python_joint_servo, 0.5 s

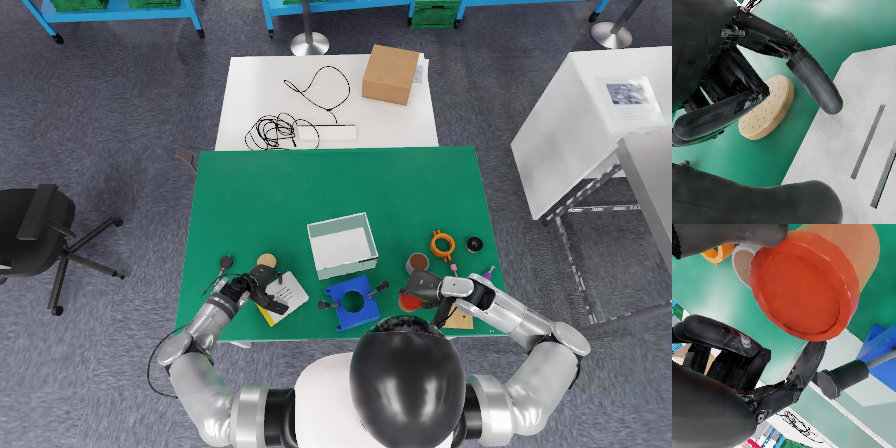R joints -36 -49 56 -117 45 40 -14, 288 -180 177, 2 4 -100, 51 86 4, 63, tips 36 121 126, 47 165 149, 30 99 79, 7 105 80, -18 110 73. L joints -34 39 -55 -69 -56 -15 -19, 376 282 31, -14 7 -99, -91 39 16, 47, tips 84 -119 109, 92 -140 138, 48 -91 76, 27 -99 79, 11 -103 74. Camera 51 53 1287, 42 0 -91, -4 -100 -2
right.servo_j([-0.636, -0.848, 0.969, -2.041, 0.789, 0.689, -0.251])
right.gripper.move(0.063)
right.move_thumb(0.036, 0.121, 0.126)
right.move_index(0.047, 0.165, 0.149)
right.move_middle(0.030, 0.099, 0.079)
right.move_ring(0.007, 0.105, 0.080)
right.move_little(-0.018, 0.110, 0.073)
left.servo_j([-0.601, 0.676, -0.969, -1.212, -0.985, -0.264, -0.329])
left.gripper.move(0.047)
left.move_thumb(0.084, -0.119, 0.109)
left.move_index(0.092, -0.140, 0.138)
left.move_middle(0.048, -0.091, 0.076)
left.move_ring(0.027, -0.099, 0.079)
left.move_little(0.011, -0.103, 0.074)

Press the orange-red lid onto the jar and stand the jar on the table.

right.servo_j([-0.525, -0.800, 1.060, -1.723, 0.919, 0.400, -0.347])
right.gripper.move(0.019)
left.servo_j([-0.600, 0.675, -0.969, -1.216, -0.984, -0.264, -0.330])
left.gripper.move(0.045)
